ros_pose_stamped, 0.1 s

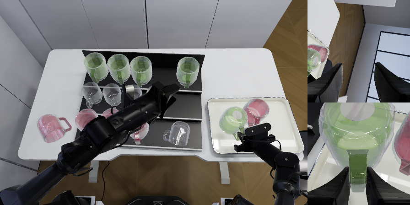R 258 -322 113, 68 20 -71, 29 -96 0, 18. L 282 -40 378, 63 -72 -29, 25 -16 95, 38. Camera -7 -7 881, 46 3 -89, 2 -100 -2
right_pose: {position: {x: 0.2584, y: -0.3217, z: 0.1133}, orientation: {x: -0.915, y: -0.134, z: -0.378, w: 0.056}}
right_gripper: {position: 0.0177}
left_pose: {position: {x: 0.2818, y: -0.0404, z: 0.3776}, orientation: {x: 0.740, y: 0.315, z: 0.188, w: 0.564}}
left_gripper: {position: 0.0381}

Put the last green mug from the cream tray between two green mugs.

right_pose: {position: {x: 0.2593, y: -0.3199, z: 0.1168}, orientation: {x: -0.915, y: -0.123, z: -0.380, w: 0.064}}
right_gripper: {position: 0.0000}
left_pose: {position: {x: 0.2824, y: -0.0391, z: 0.3782}, orientation: {x: 0.736, y: 0.318, z: 0.186, w: 0.569}}
left_gripper: {position: 0.0387}
